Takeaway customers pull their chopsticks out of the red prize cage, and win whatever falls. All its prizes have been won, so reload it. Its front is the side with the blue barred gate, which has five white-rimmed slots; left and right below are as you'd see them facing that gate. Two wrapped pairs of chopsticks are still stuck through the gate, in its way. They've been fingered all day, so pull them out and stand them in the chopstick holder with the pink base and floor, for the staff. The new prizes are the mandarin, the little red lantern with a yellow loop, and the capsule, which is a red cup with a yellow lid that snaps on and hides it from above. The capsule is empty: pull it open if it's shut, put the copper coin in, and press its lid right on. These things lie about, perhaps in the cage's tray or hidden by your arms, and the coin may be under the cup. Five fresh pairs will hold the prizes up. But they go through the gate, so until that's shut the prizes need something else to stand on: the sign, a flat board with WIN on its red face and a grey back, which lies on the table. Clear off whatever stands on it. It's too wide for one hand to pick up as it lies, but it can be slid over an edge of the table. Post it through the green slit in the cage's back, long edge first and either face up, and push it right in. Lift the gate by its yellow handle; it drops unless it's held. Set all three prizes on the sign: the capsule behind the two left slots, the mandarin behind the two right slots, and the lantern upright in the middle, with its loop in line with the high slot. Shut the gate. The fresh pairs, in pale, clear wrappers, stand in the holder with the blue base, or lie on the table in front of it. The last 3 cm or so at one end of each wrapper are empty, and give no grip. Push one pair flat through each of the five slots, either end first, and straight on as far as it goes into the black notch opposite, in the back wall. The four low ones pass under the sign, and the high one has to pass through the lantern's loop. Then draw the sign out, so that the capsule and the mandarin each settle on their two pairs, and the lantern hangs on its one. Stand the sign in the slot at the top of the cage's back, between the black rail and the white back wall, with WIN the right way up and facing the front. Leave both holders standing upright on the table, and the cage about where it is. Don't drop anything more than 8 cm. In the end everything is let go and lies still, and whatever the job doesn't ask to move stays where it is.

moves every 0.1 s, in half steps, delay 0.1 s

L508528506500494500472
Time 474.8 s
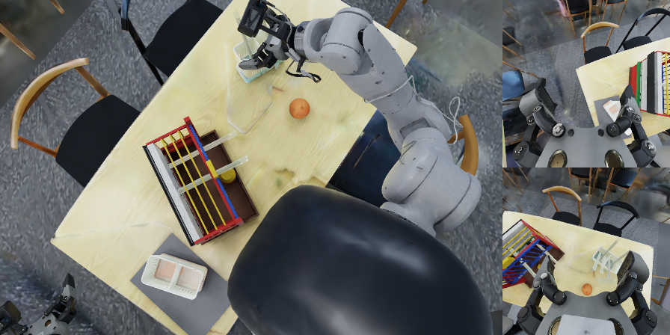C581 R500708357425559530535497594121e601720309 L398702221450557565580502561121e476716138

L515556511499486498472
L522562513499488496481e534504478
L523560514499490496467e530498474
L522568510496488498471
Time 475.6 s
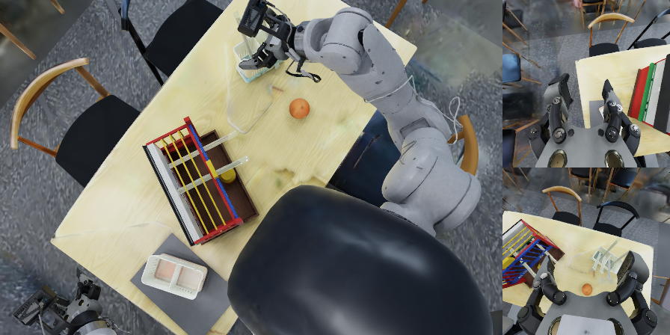C581 R500708357425559530535497594121e601720309 L405724224438559552565501576043e489719136

L531546505499492496500
L535538501500492497490
L543542492499486498491
L560558493499484496494
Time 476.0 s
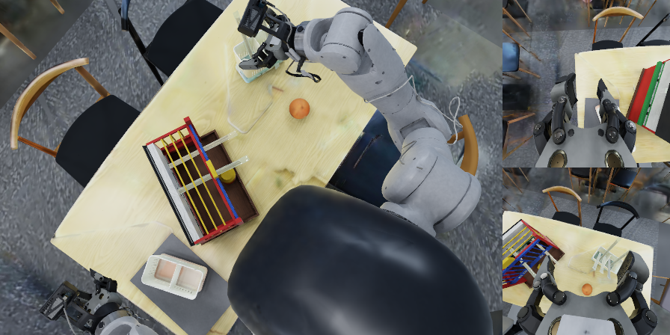C581 R500708357425559530535497594121e601720309 L411732224435560547559501580034e497721135

L540538497500490497500
L544534493499492496500
L549534486499486498500
L565546486499486496500
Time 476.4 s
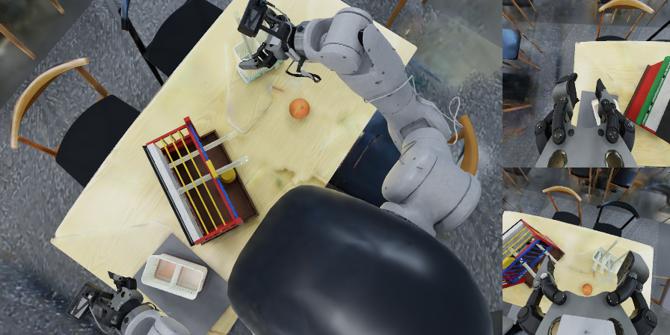C581 R500708357425559530535497594121e601720309 L420741222431561539550501587031e508721134

L546534492499492496500
L545532490499490496500
L551534485500486497500
L562544486499488496500
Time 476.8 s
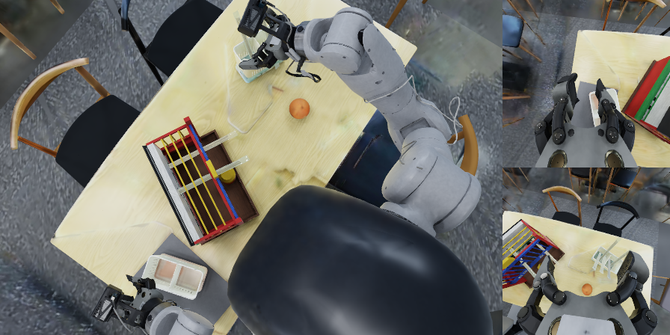C581 R500708357425559530535497594121e601720309 L428746219429562534543501590031e517719133

L545532490500492497500
L536528493500492497500
L533526490499490498500
L533524492499492496500
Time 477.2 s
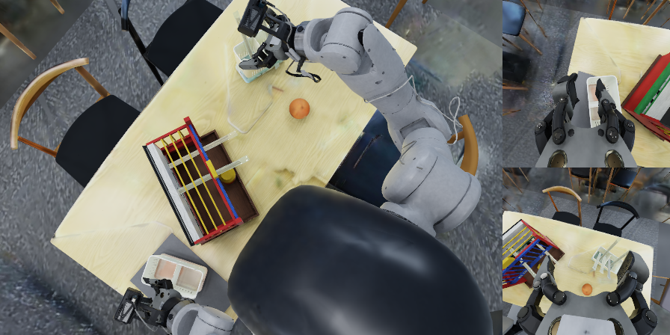C581 R500708357425559530535497594121e601720309 L438753217427563528536501593031e526717132

L527520495500494497500
L519514494
L517514496499496498500
L515510495e530496513
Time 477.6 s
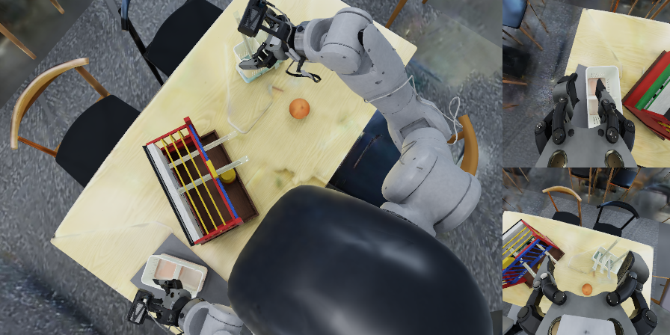C581 R500708357425559530535497594121e601720309 L442756216427564525533501595031e531715133

L513510497e532496515
L512510495499496498500
L509510495
L511508498502496499500
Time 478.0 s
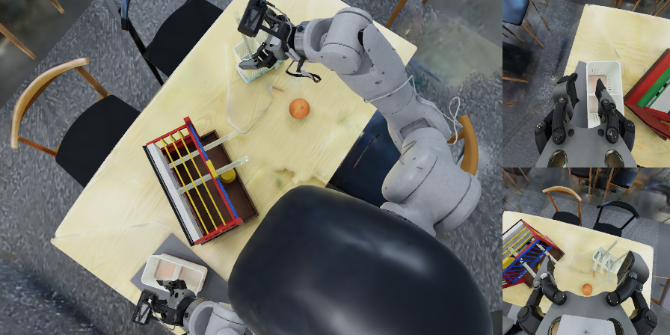C581 R500708357425559530535497594121e601720309 L444757215427564523531501595031e535715134

L507506496
L504504499
hold
hold
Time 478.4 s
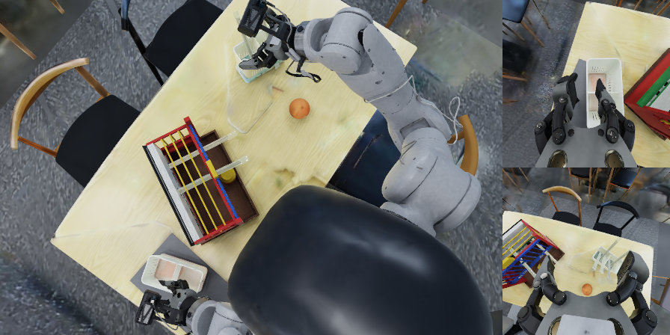C581 R500708357425559530535497594121e601720309 L445758215427564523530500595031e536714135

L495516504
L492528507
L490530506
L491522505498502501500
L493514504
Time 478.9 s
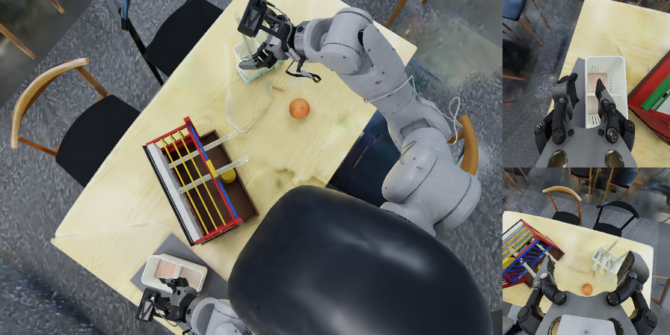C581 R500708357425559530535497594121e601720309 L443764216427564523530501595031e535716136

L494512502e508504512
L494512502e508504512
L497512500
L497512500
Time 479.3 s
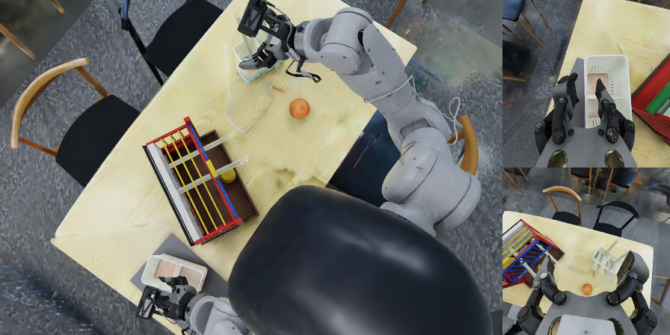C581 R500708357425559530535497594121e601720309 L443766216427564523531501595031e536716138

L496510501
L494510502
L497506503500500500469
L498502501502500499469
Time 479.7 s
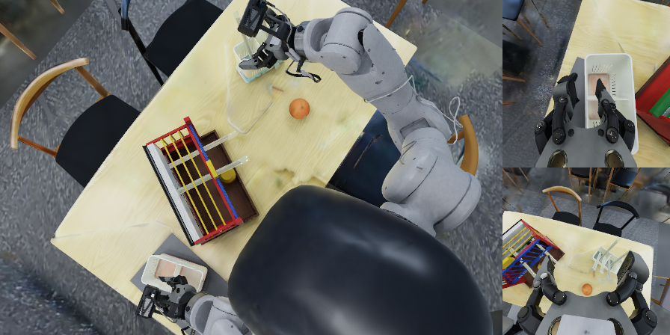C581 R500708357425559530535497594121e601720309 L442768216427564523530501595019e536717138

L500500500502500499481
hold
hold
hold
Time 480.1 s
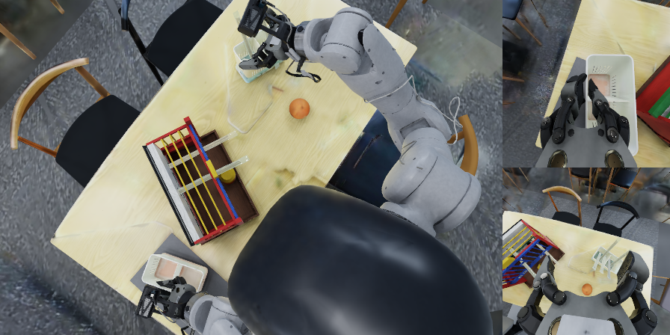C581 R500708357425559530535497594121e601720309 L442768216427564523531500595003e536716137

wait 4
L516488500500504500498
L534476500500510500498
L557480501498516501498
L571490499498518501498
L568498499500516500498
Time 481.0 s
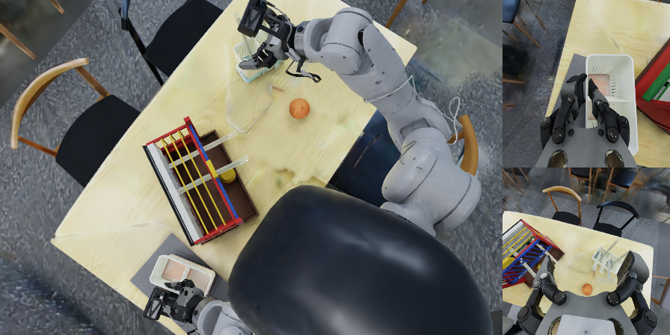C581 R500708357425559530535497594121e601720309 L452765216429564529539501592003e538710132

L568498505500520500498
L571498512500526500498
L562498510499522498498
L558498518500526500498
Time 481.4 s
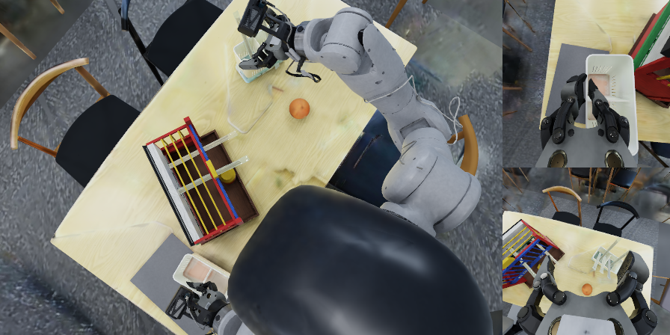C581 R500708357425559530535497594121e601720309 L465765217435565539552501586003e540702124

L563498533501532502498
L548500525500524500498
L543500531502528499498
L548500543500536500498
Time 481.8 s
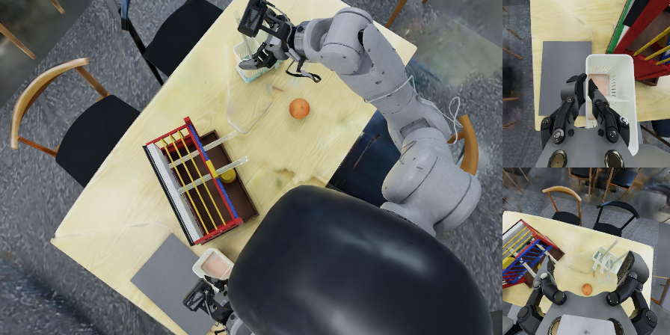C581 R500708357425559530535497594121e601720309 L475765223444565551568501574003e537699120

L532500531501524502498
L525498529501520502498
L529500533500526500498
L529500536501526502498
